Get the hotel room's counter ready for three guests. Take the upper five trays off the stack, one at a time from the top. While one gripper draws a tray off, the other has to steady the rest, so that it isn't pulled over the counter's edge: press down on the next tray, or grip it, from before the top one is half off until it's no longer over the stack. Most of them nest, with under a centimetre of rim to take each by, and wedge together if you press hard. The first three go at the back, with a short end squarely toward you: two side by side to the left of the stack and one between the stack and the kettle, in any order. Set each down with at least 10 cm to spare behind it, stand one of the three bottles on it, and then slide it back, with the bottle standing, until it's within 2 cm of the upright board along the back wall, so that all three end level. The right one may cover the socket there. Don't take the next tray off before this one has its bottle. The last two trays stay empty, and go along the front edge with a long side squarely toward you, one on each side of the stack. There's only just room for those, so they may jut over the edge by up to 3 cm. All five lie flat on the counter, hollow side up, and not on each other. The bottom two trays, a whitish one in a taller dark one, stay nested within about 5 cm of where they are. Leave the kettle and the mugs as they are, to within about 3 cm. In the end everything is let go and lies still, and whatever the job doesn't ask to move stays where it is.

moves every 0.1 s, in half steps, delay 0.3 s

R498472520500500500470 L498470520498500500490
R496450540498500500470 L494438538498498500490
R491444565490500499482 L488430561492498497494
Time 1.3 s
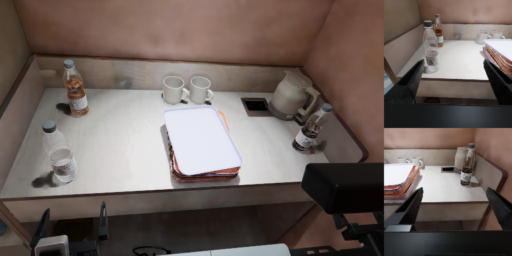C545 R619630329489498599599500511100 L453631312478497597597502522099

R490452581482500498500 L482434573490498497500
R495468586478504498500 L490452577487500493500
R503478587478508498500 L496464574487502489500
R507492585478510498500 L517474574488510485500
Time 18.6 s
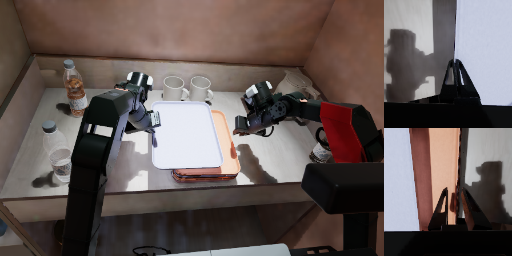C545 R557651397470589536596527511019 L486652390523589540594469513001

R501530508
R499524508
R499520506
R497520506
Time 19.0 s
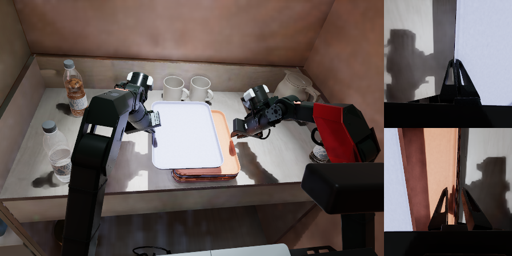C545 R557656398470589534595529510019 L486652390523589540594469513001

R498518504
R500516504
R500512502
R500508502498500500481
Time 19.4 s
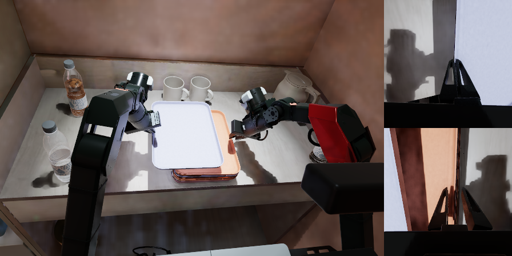C545 R556659400470589534595529510019 L486652390523589540594469513001

R502506502500500500481
R502506500500500500493
hold
hold
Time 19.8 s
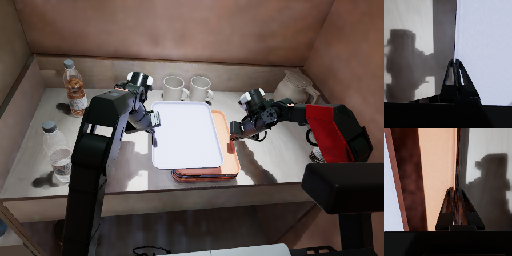C545 R556660400470589534595528510002 L486652390523589540594469513001

hold
hold
hold
hold
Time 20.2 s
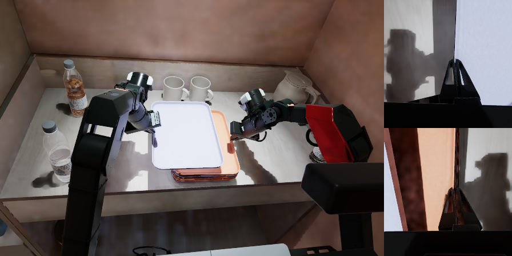C545 R556660400470589534595529510002 L486652390523589540594469513001

hold
L474500503
L445502508
L422502512500496502499
L416502515498494502499
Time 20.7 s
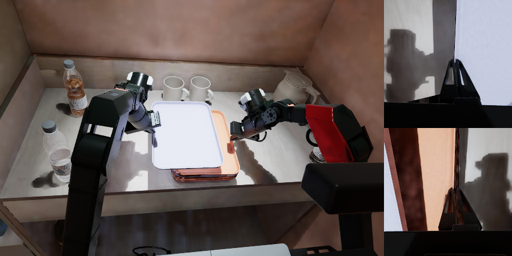C545 R556660400470589534595529510002 L486652390524588540594469512001

L424502514
L422502514
L420502512500496502499
L420500512
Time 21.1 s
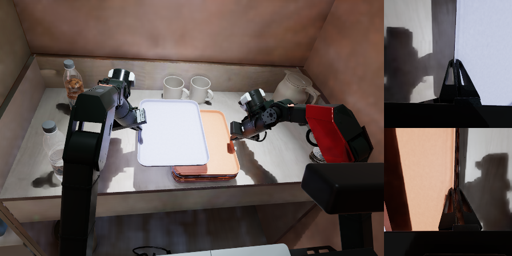C545 R556660400470589534595529510002 L471653393523589540594470513001

L424500512
L422502514
L424512514500496502499
L428520517
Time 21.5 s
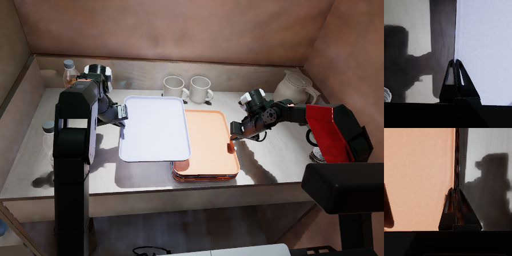C545 R556660400470589534595529510002 L457653395521589540595471514001

L448542517
L466560519
L484574514
L495574510
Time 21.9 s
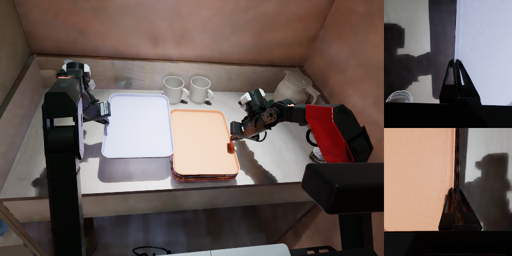C545 R556660400470589534595529510002 L444656399520589541595472516001

L500550504
L500540504
L501532506
L502536504
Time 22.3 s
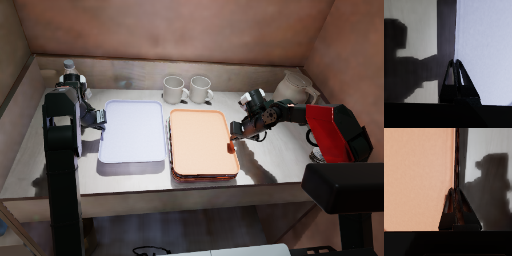C545 R556660400470589534595529510002 L441669401520589541594472517001

L504534500
L502524498
L502520498
L502516500
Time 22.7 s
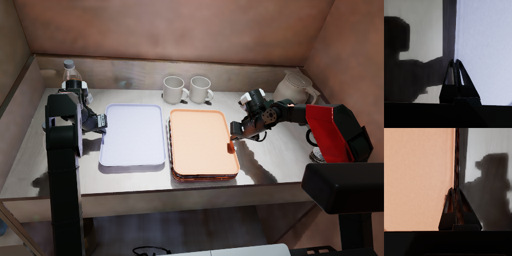C545 R556660400470589534595529510002 L441674403520589541595472516001

L502518498
L502518496
L502516496
L502512498
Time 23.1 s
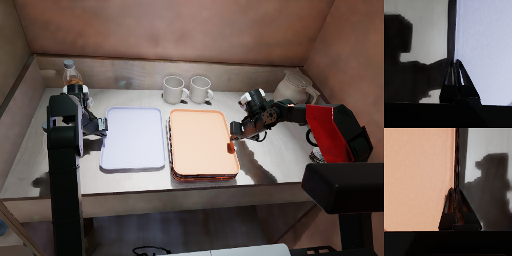C545 R556660400470589534595529510002 L441677403520589541595472516001

L502510498
L502508496498500500517
L502508496498500500517
L500506496498500500513
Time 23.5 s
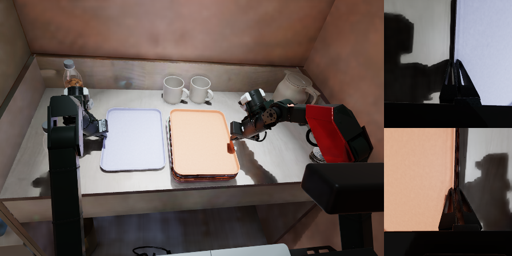C545 R556660400470589534595529510002 L441679403520589542595472516001

L501506494
L501506494
L500506496
L500504498
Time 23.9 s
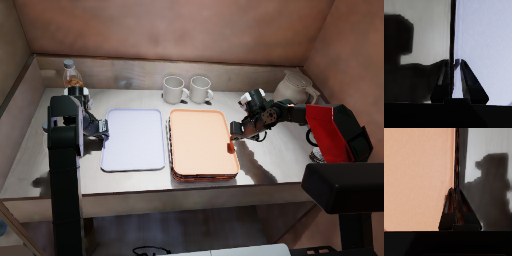C545 R556660400470589534595529510002 L441679403520588542595471515017

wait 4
L497488494
L495476487
L496452476503490506500
L499428468511482513500
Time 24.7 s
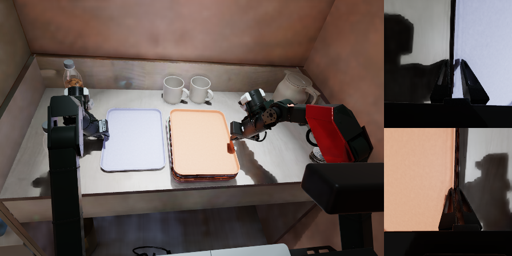C545 R556660400470589534595529510002 L441679403520589542594471516017

L527412456514476518540
L557410450514474520540
L578414444514474522538
L580416444514474522519
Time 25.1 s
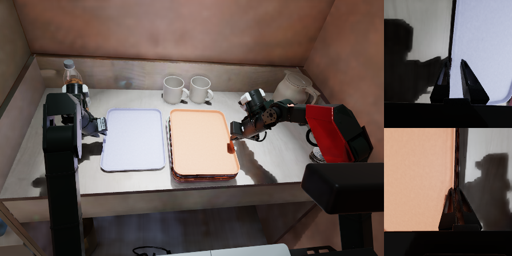C545 R556660400470589534595529510002 L441668397508588547593477527031

L560418442514474522507
L540418442514474522500
L507422436514474522500
L484422436514472522500
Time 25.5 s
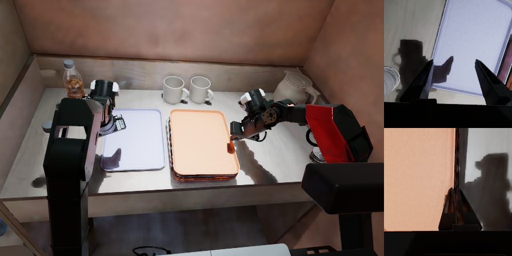C545 R556660400470589534595529510002 L455651386485583553589488545069

L462434440512474517500
L451444449511478515500
L446454454509480513500
L446458458509480513500
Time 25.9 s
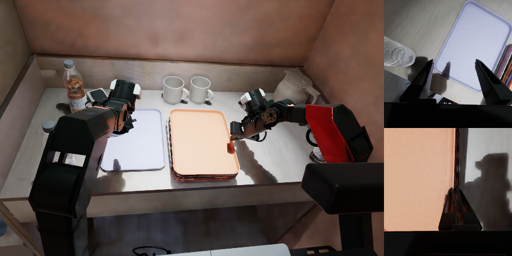C545 R556660400470589534595529510002 L453637374462575555580495560069

L444460460509480511500
L444460458509480511500
L444458458509480513500
L446458458509482513500
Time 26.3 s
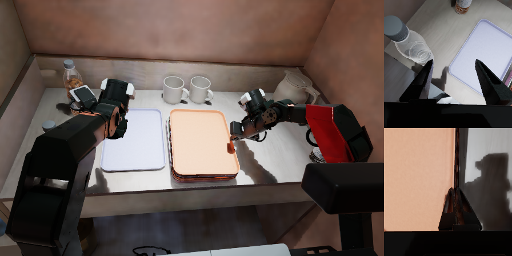C545 R556660400470589534595529510002 L443629366449568553572499570069

L450464463507484511500
L453466465507484509500
L472480479505490507500
L487492491502496502500
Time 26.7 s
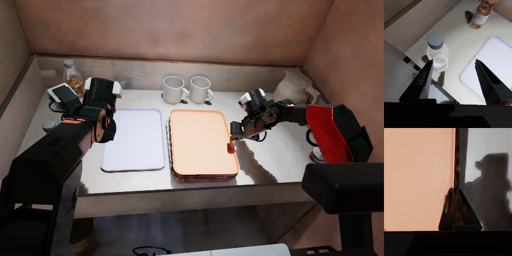C545 R556660400470589534595529510002 L433621359438560550563500578069

L496498498
L496498500
hold
hold
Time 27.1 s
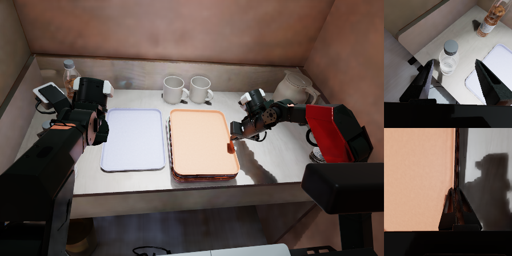C545 R556660400470589534595529510002 L430619355434558548559500581069

hold
hold
hold
L487512513502500500486
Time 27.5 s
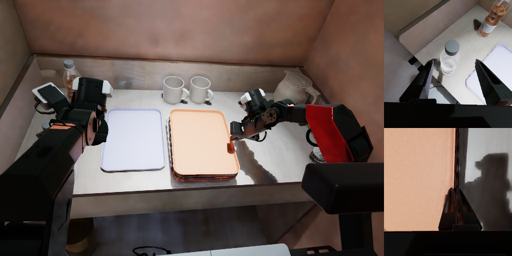C545 R556660400470589534595529510002 L429619355434558548559501581069

L474524521500500500486
L463536524498498500491
L463538524
L465534525
L470532521
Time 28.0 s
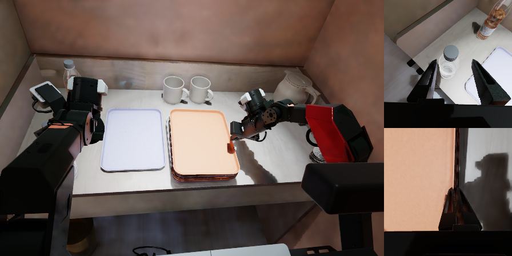C545 R556660400470589534595529510002 L425622359434557548559500581055

L481520512
L494510503500500500465
L500504502500502500465
L500502500500500500478
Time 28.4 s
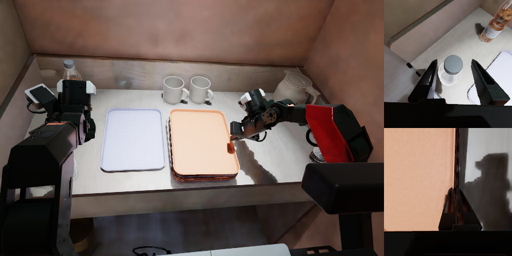C545 R556660400470589534595529510002 L420627363434558548559500581055

L502500500500500498490
L502500500500500498490
L502502500500500500491
L502486500
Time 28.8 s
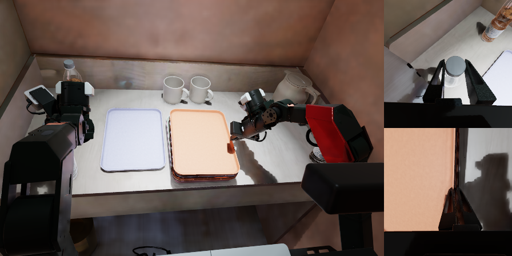C545 R556660400470589534595529510002 L419628363434558548559501581030

L500468500
L500454502
L497442506
L495446510512500503490
L495458510512500503490
L495472506510498503490
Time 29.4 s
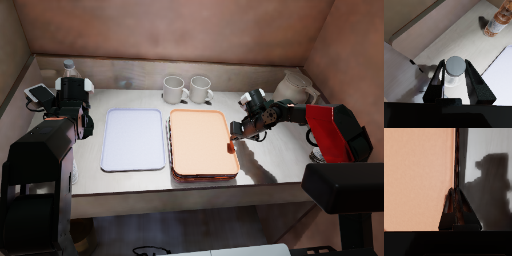C545 R556660400470589534595529510002 L420626362435562544559504580030

L493474505510498505490
L493472507510498505490
L493472507510498505490
L496476504508498505490
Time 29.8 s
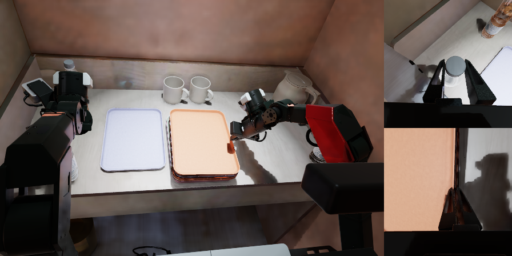C545 R556660400470589534595529510002 L421624362436562546560503580030

L498484502
L500494502
L500496502
hold
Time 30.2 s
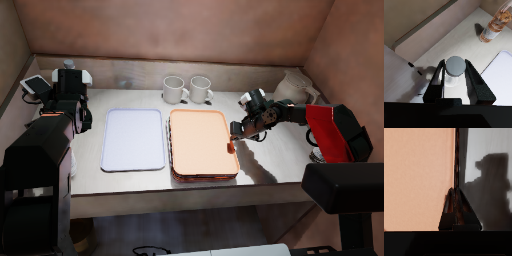C545 R556660400470589534595529510002 L420621363434559547559501581030

hold
hold
hold
L518500518500510500490
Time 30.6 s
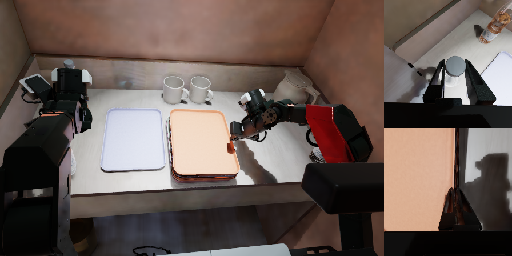C545 R556660400470589534595529510002 L420621363434558548559501581030

L537502536500518500490
L551502551500526498490
L558506558500530498490
L557504556500528498490
L557504554500528498490
L557504554498528498490
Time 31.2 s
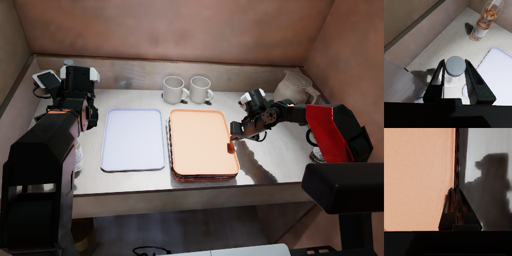C545 R556660400470589534595529510002 L427620371441558556570502571030

L555502554500528500490
L557502556500528500490
L557502556500528498490
L559502556500530498490
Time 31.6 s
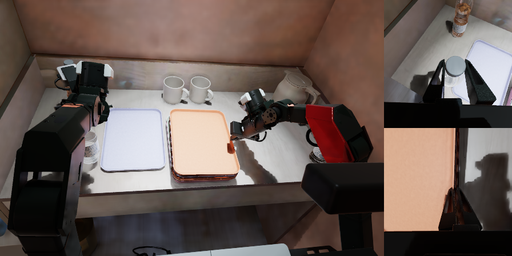C545 R556660400470589534595529510002 L437621381453559566582502557030

L557500556502528498490
L557500554502528498490
L559500554500528498490
L559498554500528498490
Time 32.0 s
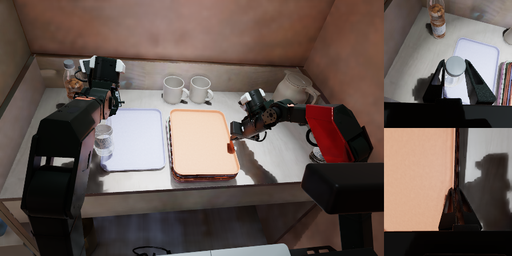C545 R556660400470589534595529510002 L448622391466559573591502541030

L559498556500530498490
L555500552500528498490
L548504543500522498490
L531502527500516498490
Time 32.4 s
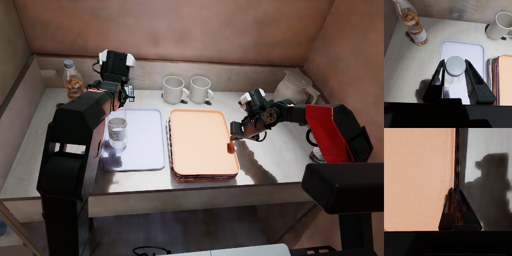C545 R556660400470589534595529510002 L458622401481559578597502523030

L524508519500512498490
L521514514500510498490
L520516516500510498490
L521516514500510498490
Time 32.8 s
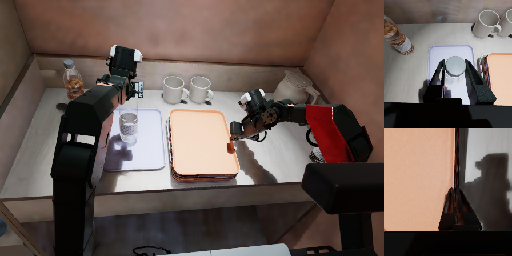C545 R556660400470589534595529510002 L464623407489560579599502512030

L515514508500506498490
L510510503
L508512499
L508514499
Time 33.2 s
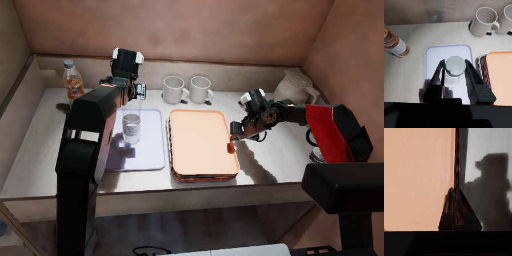C545 R556660400470589534595529510002 L466626410492560580600502508030

L506518497
L506518497498504498531
L506518497496504498531
L505524492492502497521
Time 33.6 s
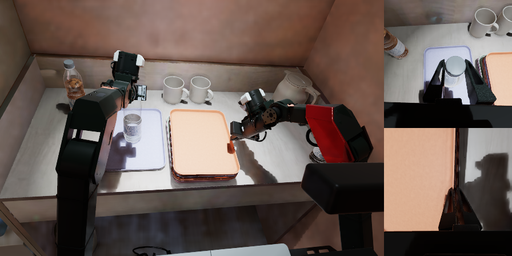C545 R556660400470589534595529510002 L467627410492558581600502508030

L505536490488502499500
L505538490488502499500
L505538490488502499500
L505528492490502499500
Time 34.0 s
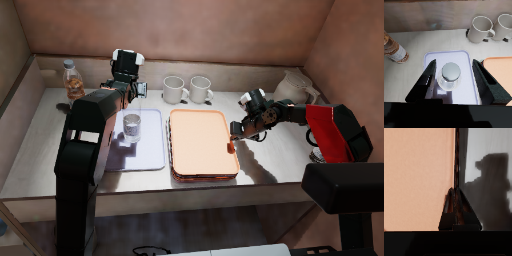C545 R556660400470589534595529510002 L467624411492554584600501508059

L503520494494502499500
L502510496
L500504498
hold
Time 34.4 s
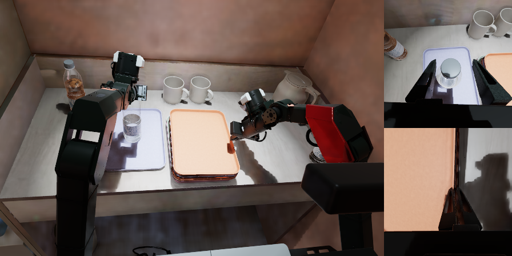C545 R556660400470589534595529510002 L467627410494558581600501507059

hold
hold
L503496472492498499530
L504492442486498499530
L507502428482498498518
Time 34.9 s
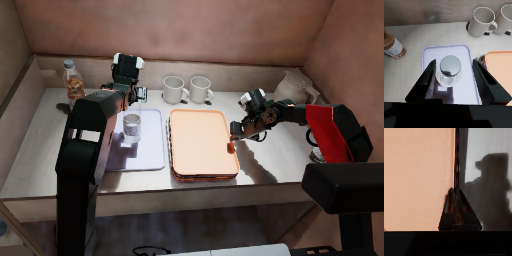C545 R556660400470589534595529510002 L467628410494558581600501507059

L505516428482496498500
L507540432478496498500
L507554436478496498500
L506558442480496498500
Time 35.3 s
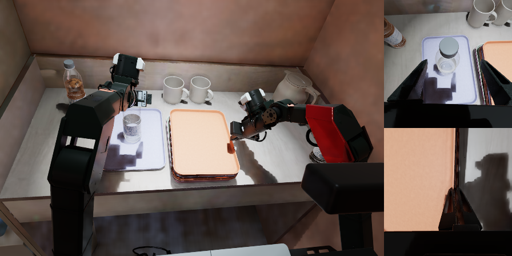C545 R556660400470589534595529510002 L469628399494566575600500508089

L504560442480496500500
L504558444480496500500
L506560446480498500500
L506560446480498500500
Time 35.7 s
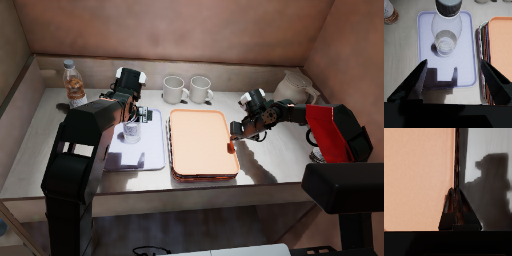C545 R556660400470589534595529510002 L470639388494576565599499510089

L506560446480496498500
L508560446482496498500
L505558448482498498500
L503538466488500501500
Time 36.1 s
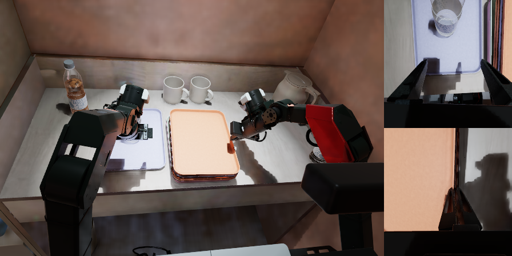C545 R556660400470589534595529510002 L472651377494584554599499512089

L503532472490498499500
L505532474490498499500
L503534470488498499500
L502528476490498499500
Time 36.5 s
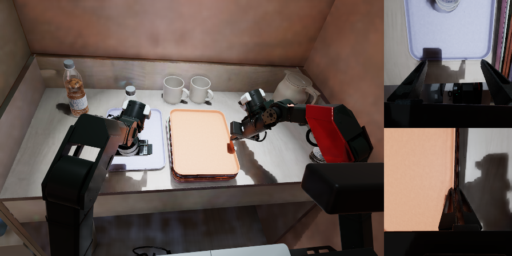C545 R556660400470589534595529510002 L473659371494588547599499514089

L502522480494500499500
L502518484494500499500
L501516486
L501516488496498500500
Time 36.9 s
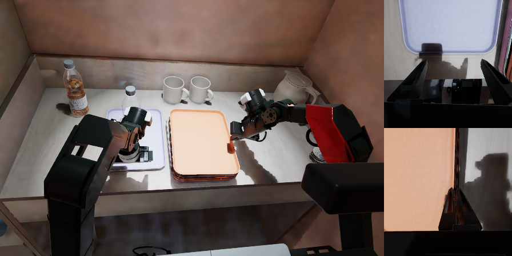C545 R556660400470589534595529510002 L473664366494591541599500514089

L501516486494498499500
L501514488
L501514488496500502500
L501510490
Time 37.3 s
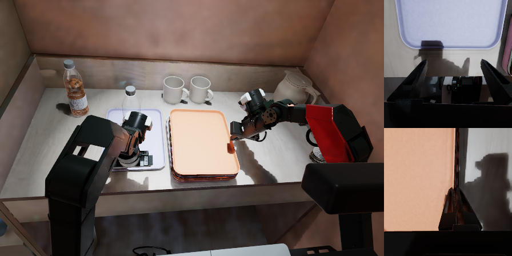C545 R556660400470589534595529510002 L474666364494592539599500515089

L500506496
hold
hold
L497528506
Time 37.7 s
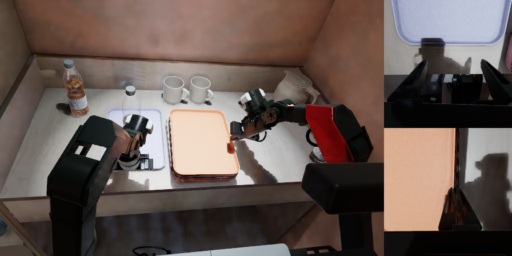C545 R556660400470589534595529510002 L474668362494593537599500515089

L495552512
L490560517
L490548523
L491524529
L493508529
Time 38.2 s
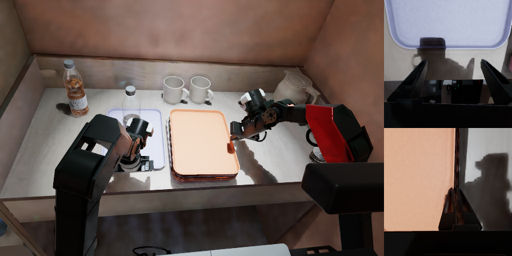C545 R556660400470589534595529510002 L474675364494593537599500515089

L492500535
L492498541
L488494561
L486492573
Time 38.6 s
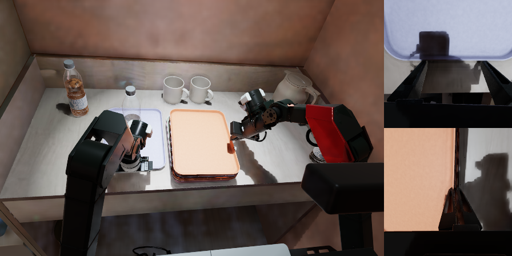C545 R556660400470589534595529510002 L473679368494593535599501515089

L484492581506498499500
L484492581
L482492579
L482492573
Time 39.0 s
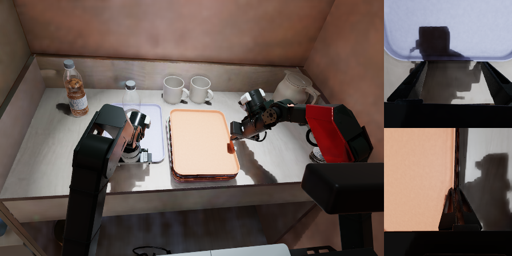C545 R556660400470589534595529510002 L471679379494594535599501514089

L487492553
L489494545
L490494541
L490492543
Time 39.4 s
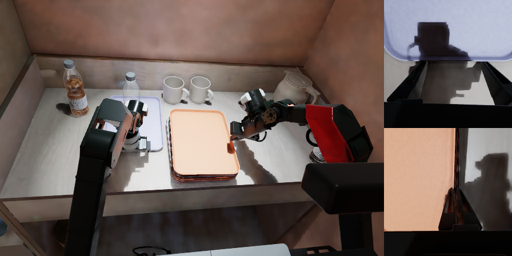C545 R556660400470589534595529510002 L469679390494593535599500515089

L488492537
L491494527
L491494525
L491494525
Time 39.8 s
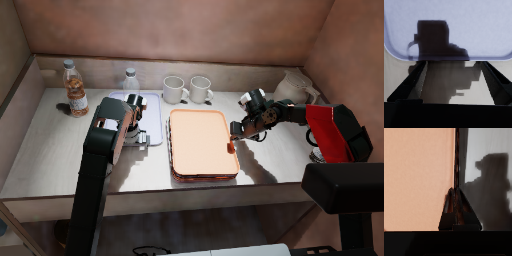C545 R556660400470589534595529510002 L468679396494593535599500515089

L489494525
L489492525
L492492523
L492494517
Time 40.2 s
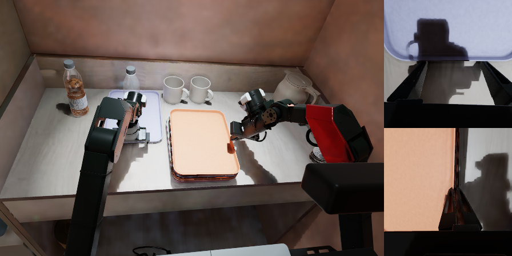C545 R556660400470589534595529510002 L467679399494593535599500515089

L495494512
L493494507
L493494507
L493494507
